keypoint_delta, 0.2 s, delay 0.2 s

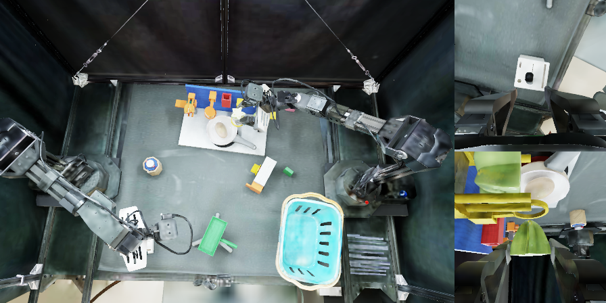R 44 874 407, -78 61 11, -15 -1 -99, 43. L -247 837 5, -8 100 -2, 25 0 -97, 38. Camera 1043, 1 95 30, 100 -1 0

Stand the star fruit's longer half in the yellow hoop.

R499517500498507456511508542 L500500500500500503502500494
